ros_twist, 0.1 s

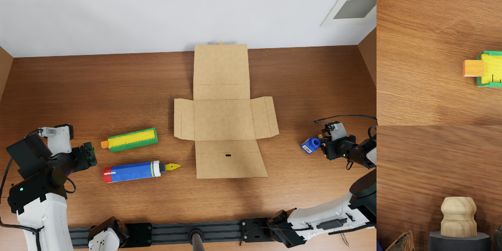R 293 -497 21, 57 12 -82, 23 -97 1, 36. L 247 350 170, 56 11 -82, 19 -98 0, 82. Camera 68 20 797, 37 -1 -93, -4 -100 -1

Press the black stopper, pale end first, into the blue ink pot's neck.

right_twist: {linear: {x: 0.004, y: -0.001, z: 0.001}, angular: {x: 0.03, y: -0.01, z: 0.00}}
right_gripper: {position: 0.027}
left_twist: {linear: {x: 0.000, y: 0.000, z: 0.000}, angular: {x: 0.00, y: 0.00, z: 0.00}}
left_gripper: {position: 0.082}
